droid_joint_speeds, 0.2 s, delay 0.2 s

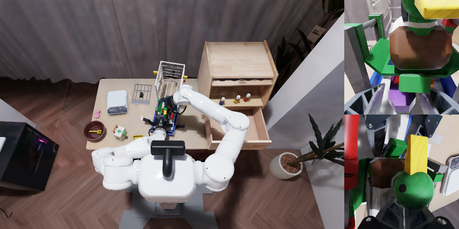R joints -16 -58 6 -87 -32 -30 50, 509 26 161, 26 44 -86, -6 90 44, 0. L joints 65 -56 -15 -104 -52 1 61, 465 41 75, 93 -9 -36, -10 -99 -1, 40. Camera -173 -10 1274, 48 -1 -88, 1 -100 1

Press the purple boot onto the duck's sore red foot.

[0.10, 0.58, 0.13, -0.66, 0.35, 0.27, 0.28, 1.00, 0.26, 0.66, 0.00, -0.60, 0.05, -0.41, -0.06, 0.54]
